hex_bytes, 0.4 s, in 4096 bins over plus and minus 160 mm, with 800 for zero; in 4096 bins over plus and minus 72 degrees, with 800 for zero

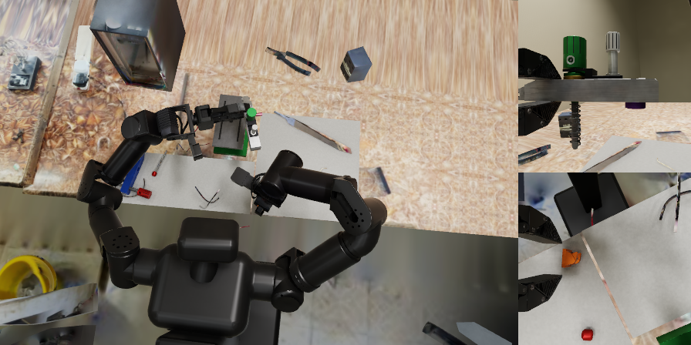R 22 1388 284, -5 100 3, 53 0 85, 42. L -39 1180 549, 97 9 25, -11 99 5, 26. Camera 1445, 0 96 28, 100 0 0

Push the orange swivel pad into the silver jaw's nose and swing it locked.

7FB7FD86B80D80284B991800800800800800800FFF
